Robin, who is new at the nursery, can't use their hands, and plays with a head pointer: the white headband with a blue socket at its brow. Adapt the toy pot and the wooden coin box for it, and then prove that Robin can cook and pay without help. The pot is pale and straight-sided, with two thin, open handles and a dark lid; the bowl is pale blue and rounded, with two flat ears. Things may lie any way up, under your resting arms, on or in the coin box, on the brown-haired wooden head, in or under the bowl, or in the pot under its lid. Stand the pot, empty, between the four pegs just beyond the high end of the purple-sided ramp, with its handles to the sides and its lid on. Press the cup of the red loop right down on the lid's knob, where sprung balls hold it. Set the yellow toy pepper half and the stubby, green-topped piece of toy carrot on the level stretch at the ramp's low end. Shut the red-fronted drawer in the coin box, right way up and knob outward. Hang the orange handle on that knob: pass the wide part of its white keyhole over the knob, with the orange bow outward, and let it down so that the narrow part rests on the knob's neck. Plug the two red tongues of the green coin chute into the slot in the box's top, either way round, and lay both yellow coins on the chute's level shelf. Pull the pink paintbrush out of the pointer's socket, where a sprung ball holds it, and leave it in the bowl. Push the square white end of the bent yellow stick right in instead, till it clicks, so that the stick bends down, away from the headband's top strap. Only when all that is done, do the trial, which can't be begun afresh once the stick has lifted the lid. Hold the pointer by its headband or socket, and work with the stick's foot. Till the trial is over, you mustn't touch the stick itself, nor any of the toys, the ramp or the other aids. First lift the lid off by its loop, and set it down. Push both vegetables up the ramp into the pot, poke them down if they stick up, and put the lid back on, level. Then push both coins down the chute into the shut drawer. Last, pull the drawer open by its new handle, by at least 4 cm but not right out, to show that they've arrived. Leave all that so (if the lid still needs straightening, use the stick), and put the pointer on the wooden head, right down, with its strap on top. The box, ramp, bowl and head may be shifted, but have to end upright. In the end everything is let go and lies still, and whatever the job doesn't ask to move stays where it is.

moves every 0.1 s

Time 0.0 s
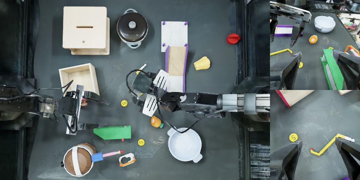C586 R503696265439575526541502591061 L481677242593532484488484402060

R499481498500500505500 L497486502500499496500
R497461496500499509500 L495471504500499491500
R500443498501499512500 L494464507501498491500
R505436502503500512500 L494465509503497493500
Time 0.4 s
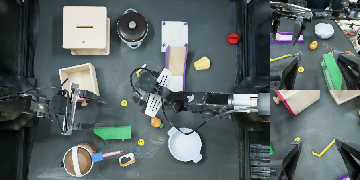C586 R503684266433569526541505591061 L479669243596525485489486402060

R520437509506503507500 L494473515506494502500
R531439515507506503500 L494477520508491509500
R548449515507506496500 L488482521508490519500
R560457512505505490500 L481486519506490526500
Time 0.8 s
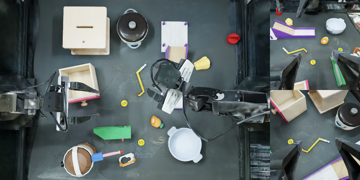C586 R516664272435566537547496588061 L475665251591542499501494400060

R569469502501502485500 L466488512505493531500
R573477493498499482500 L454488509506496534500
R574485481494493481500 L445484501503499533500
R573490473491488480500 L441483495500501531500
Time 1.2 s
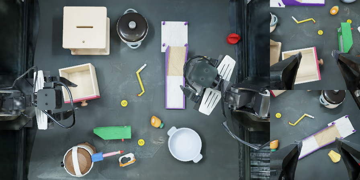C586 R542656270450580534541488590061 L457663255565575507509502400060

R572494464489482481500 L440480490499503527500
R569495459488479483500 L440479489498505524500
R567496456488475485500 L440478488498506521500
R566496454487472486500 L441478489498507520500
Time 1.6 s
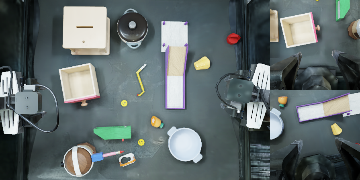C586 R567653256461591511513494599061 L435658252539592503504502400060

R541498468491481491500 L463483491498505512500
R518501483495491495500 L484489495499503505500
R503502493498496498500 L498492497
R499501496499497499500 L502493498
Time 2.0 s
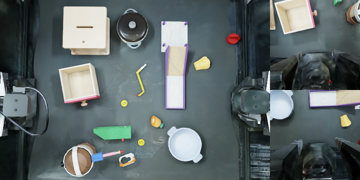C586 R575653251465594501502499600061 L428656251531595501502501400060

R498502497 L503494497
R498502498 L504493497
R498501498 L502495498
R498501499 L502497499
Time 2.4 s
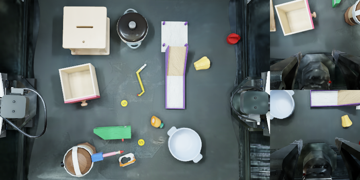C586 R575653250465594501501500600061 L429654250533595501501501400060

hold
hold
hold
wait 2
R487494505500506499490
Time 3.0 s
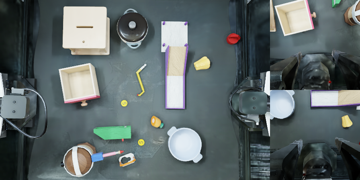C586 R574653250466594500501500600059 L429654250532595501500501400060

R474488511500511499490
R458482519500515499494
R448479525500518500500
R441482532499520500500
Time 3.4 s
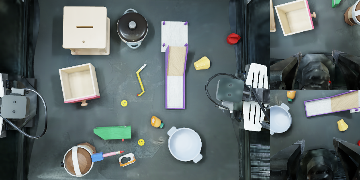C586 R560649256470595505517500598052 L429654250532595501500501400060

R439485536500521500500
R440491541500521501500
R441495543500519501500
R444500547500519501500
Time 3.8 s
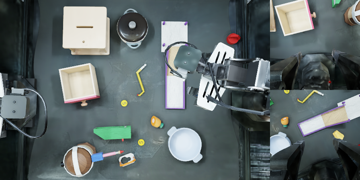C586 R539649270475596510540501592052 L429654250532595501500501400060

R446502549501519502500
R450507552501519502500
R454510553501518502500
R458513556501518502500
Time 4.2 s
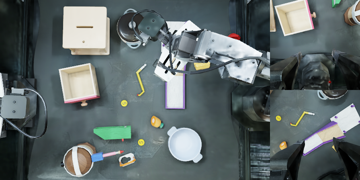C586 R521656287479597515558500581052 L429654250532595501500501400060

R461515557501517502500
R466518558502517502500
R470520558502517503500
R476520554502515503500
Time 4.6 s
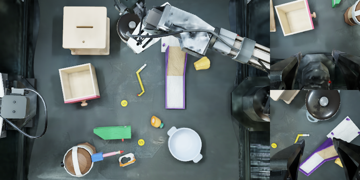C586 R509669305484597518573499569052 L429654250532595501500501400060

R480519551502514503500
R486513541502511503500
R490509531503508503500
R492507521503505504500
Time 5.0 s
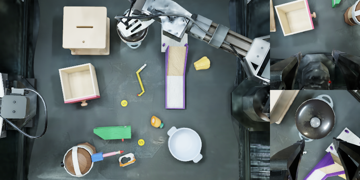C586 R504680317488597519580498561052 L429654250532595501500501400060

R494510515503503504500
R496500511502502504500
R500491508502502503500
R503487506502502503500
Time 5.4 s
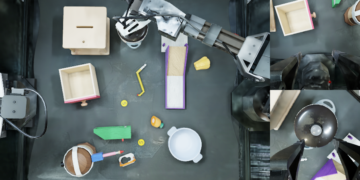C586 R502685320487597520580499560052 L429654250532595501500501400060

R502484505502502503500
R502485504502502502500
R502483504502502503500
R501483505502501503500
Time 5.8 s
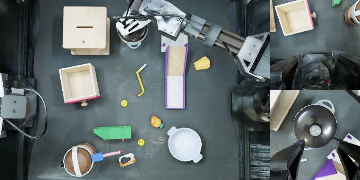C586 R503685320486597520580499559052 L429654250532595501500501400060

R501484504502501503500
R501490502
R500495500
hold
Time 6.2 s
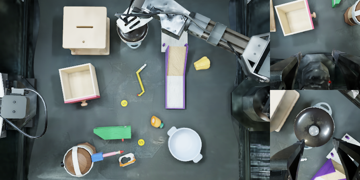C586 R503682321485596522581500559052 L429654250532595501500501400060

hold
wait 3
R496511497500499500500
R492521495499498500500
R492528499
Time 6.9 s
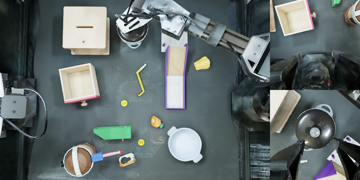C586 R502683321483596523581501559052 L429654250532595501500501400060

R494534501
R496533501
R497529501
R498521500
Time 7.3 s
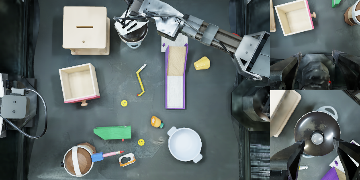C586 R500690322482596522580501559052 L429654250532595501500501400060

R501517500
R500511499
R501511499
R501511499
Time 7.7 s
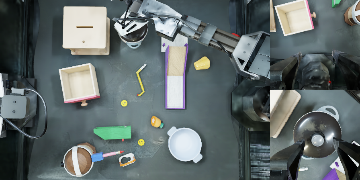C586 R500692322483596522580501560052 L429654250532595501500501400060

R500508499
R500504500
hold
hold
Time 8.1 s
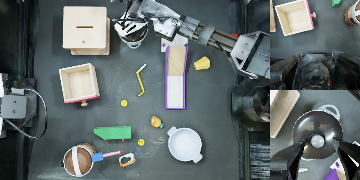C586 R500694322484596521580500560052 L429654250532595501500501400060

hold
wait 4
R499499500501500501460
R499499499500500501460
R500499500500501500462
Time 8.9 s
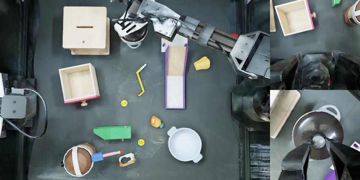C586 R500694322483596521580501560024 L429654250532595501500501400060

R501500500500501500477
R501500500500500500477
R501500500500500500477
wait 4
R501487500 L513494508499488503473
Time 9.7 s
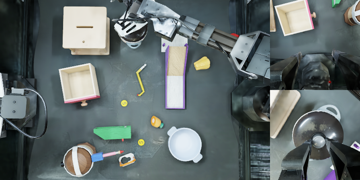C586 R500694322484596521580501560024 L429654250532595501502500400055

R501476500 L526488516499475505473
R502471500 L543483525499463506484
R500467503502501502490 L551483530499457506500
R508467504501505502490 L556488535501455506500
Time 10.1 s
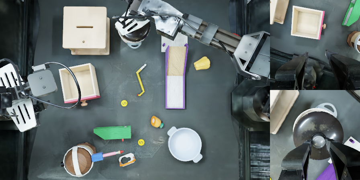C586 R502688321486597520581499559024 L444650258521597512545501411034

R518469506501508502490 L558492538502454505500
R535468508501514502490 L558500541503454503500
R549471508500517501490 L558504543505454502500
R559473505500520501490 L555510546507454501500
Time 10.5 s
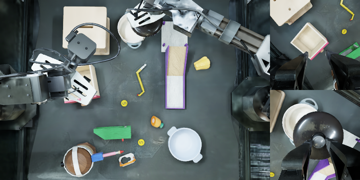C586 R514679323489597523589500545024 L466652271504597523587508451034

R564476502500521500490 L552516547508455501500
R566480498500521500490 L547522548509457499500
R566484494500521500490 L544525550511457498500
R567488491500522500490 L537530550512458498500
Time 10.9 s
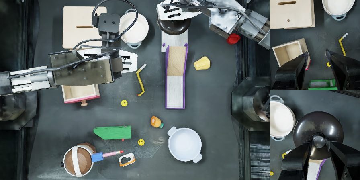C586 R538672322494597525598501520024 L484664287488594532599512504034

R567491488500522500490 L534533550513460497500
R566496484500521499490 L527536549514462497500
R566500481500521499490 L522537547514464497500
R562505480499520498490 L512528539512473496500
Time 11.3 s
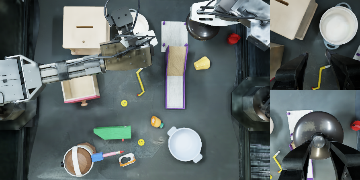C586 R561669316501596526600501493024 L494682302472588538587506549034

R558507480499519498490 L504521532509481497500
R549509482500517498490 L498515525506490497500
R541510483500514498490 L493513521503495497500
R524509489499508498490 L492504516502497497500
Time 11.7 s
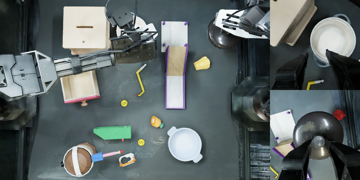C586 R577670309506596527597502474024 L494692309469587539581502559034

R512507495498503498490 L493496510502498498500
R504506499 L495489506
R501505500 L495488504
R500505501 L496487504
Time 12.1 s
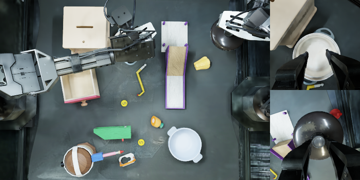C586 R579671309506596526596501472024 L494693310469586540581502559034

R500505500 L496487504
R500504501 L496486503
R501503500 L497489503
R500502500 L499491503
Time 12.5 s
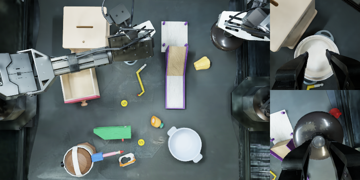C586 R579672309507597525596500472024 L493691310470586540580500560034

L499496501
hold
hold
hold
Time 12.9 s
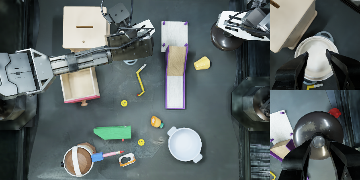C586 R579672309508597525596499472024 L492690311470586540580500560034

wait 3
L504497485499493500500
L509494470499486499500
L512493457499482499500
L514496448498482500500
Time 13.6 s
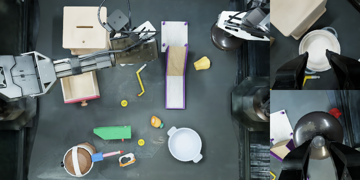C586 R579672309508597525596499472024 L494686303464587534566498575034

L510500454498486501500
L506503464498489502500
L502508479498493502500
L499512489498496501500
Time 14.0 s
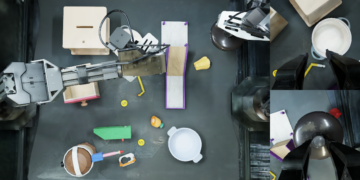C586 R579672309508597525596499472024 L495685292460587528555498583034

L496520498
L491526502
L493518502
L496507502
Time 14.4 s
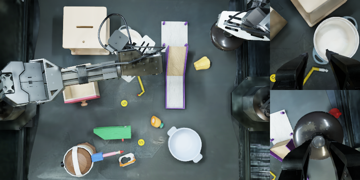C586 R579672309508597525596500472024 L493692293459587528555500583034

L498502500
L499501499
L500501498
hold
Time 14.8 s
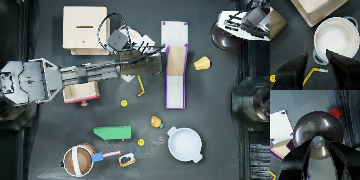C586 R579672309508597525596500472024 L493692292459587527555500583034

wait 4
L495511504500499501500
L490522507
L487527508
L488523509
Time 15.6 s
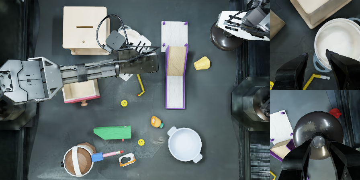C586 R579672309508597525596500472024 L490699294458587527555500584034

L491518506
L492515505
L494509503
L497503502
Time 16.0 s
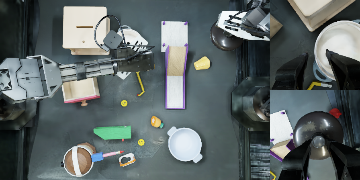C586 R579672309508597525596500472024 L488703296458587526554501584034

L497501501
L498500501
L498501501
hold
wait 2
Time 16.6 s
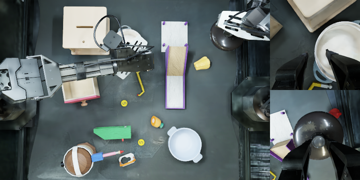C586 R579672309508597525596500472024 L488703296458587527554500584034

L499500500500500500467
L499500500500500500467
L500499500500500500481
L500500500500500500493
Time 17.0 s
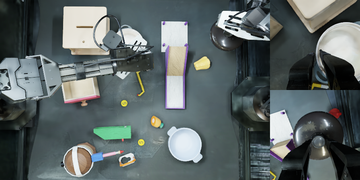C586 R579672309508597525596500472024 L488703296458587527554500584008

L501499500500500500493
L500499500500500500493
L500486500
L500474500499501500493
L507469503497506498493
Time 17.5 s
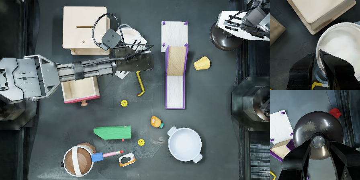C586 R579672309508597525596500472024 L487699296457587526555502583008

L512471505495511497493
L522475512492522494493
L531477516488532492493
L538474522489540490493
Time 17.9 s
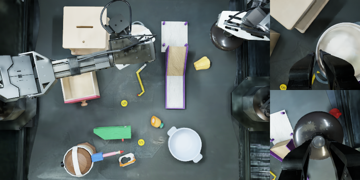C586 R579672309508597525596500472024 L494691300470592526579509561008

L540472525490544488493
L541468527494546488493
L541463528497546488493
L540458529503547488493
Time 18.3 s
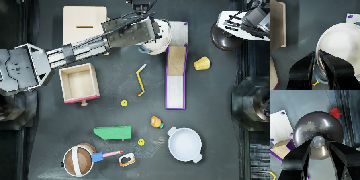C586 R579672309508597525596500472024 L507681309496596527600503506008

L538458529506547488493
L536455529510546489493
L534450529513545490493
L531456527515539491493
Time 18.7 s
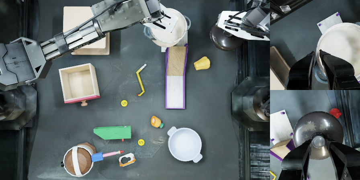C586 R579672309508597525596500472024 L518666319522592531586497449008

L529466526515533492493
L529498520511521494493
L528523517506511496494
L529549514503504497493
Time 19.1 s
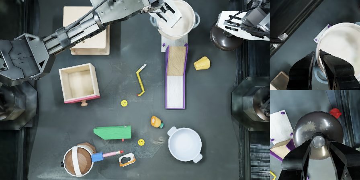C586 R579672309508597525596500472024 L526666327534587534571500429008

L529563512501502498494
L525563509
L519562508
L513549507
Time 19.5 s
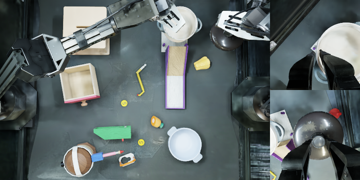C586 R579672309508597525596500472024 L533686330536587534570500428008

L510541504
L506526502
L504514501
L503506501
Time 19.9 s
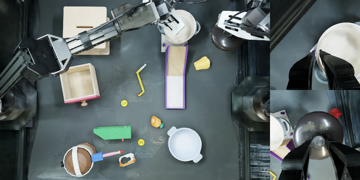C586 R579672309508597525596500472024 L534693330536587534570500428008

L503505500
L503505500
L503506499
L502504499
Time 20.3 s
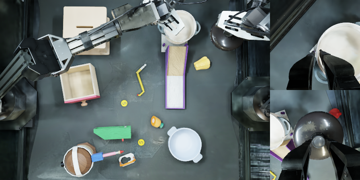C586 R579672309508597525596500472024 L534694331536587534570499428008

L502503499
hold
hold
hold
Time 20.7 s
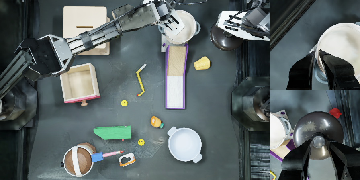C586 R579672309508597525596500472024 L534694331536587534570499428008

L500498500
hold
L500510499499498499494
L500521499498497498494
L500524499
L500518500
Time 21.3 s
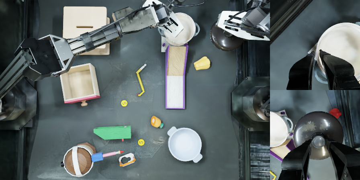C586 R579672309508597525596500472024 L535700330537586534571497430008

L499512501
L499505501
L498505501
L498504501
L499504500
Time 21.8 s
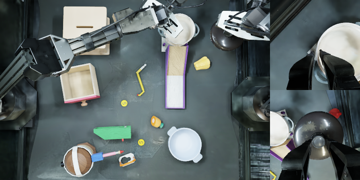C586 R579672309508597525596500472024 L535701330537586534571497430008

L499504500
L498503501
L498503501
hold
